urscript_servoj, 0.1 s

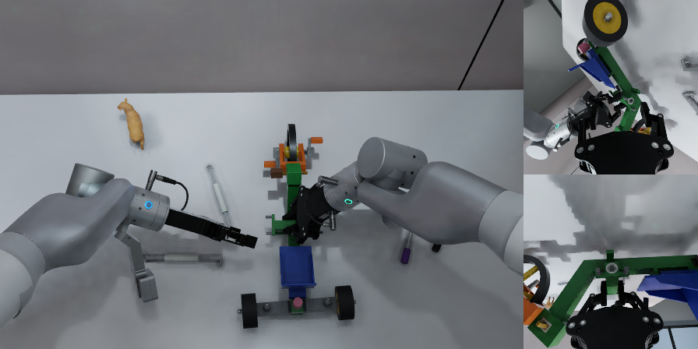R joints 95 14 -121 -63 -113 -19 -45, 495 33 77, -1 50 -86, -100 -3 0, 16. L joints -92 41 127 -65 73 -35 57, 460 121 106, -7 -85 -51, 49 42 -76, 64. Camera 110 81 1052, 44 0 -90, 1 -100 0
servoj([1.6661, 0.2514, -2.1126, -1.1054, -1.9713, -0.3333, -0.7862]) # right
rq_move(198) # right
servoj([-1.6058, 0.7212, 2.2113, -1.1315, 1.2743, -0.6187, 0.9865]) # left
rq_move(26) # left

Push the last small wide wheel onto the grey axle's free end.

servoj([1.6517, 0.2404, -2.1174, -1.0971, -1.9761, -0.3323, -0.7750]) # right
rq_move(255) # right
rq_move(29) # left
